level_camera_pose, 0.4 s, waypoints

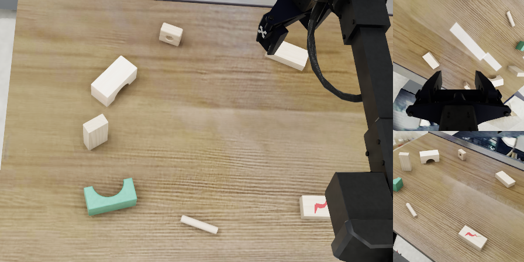R 188 556 377, -3 100 -1, -81 -3 -59, 56. Camera 738, 14 90 40, 99 -15 0
R547639344497600499419497441056

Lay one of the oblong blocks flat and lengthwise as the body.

R551644351498600500431499427045
